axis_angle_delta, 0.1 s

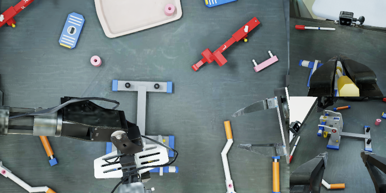R -45 -209 185, -16 91 -39, 99 17 -1, 58. L -163 6 140, -64 -17 -74, -22 98 -4, 3. Camera 3 6 871, 3 -2 -100, 0 -100 2

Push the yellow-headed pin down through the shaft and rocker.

right position: 0.0 0.0 0.0; gripper: 5.9
left position: 0.0 -0.4 0.3; rotation: -0.93 -0.16 0.33 0.6; gripper: 0.2
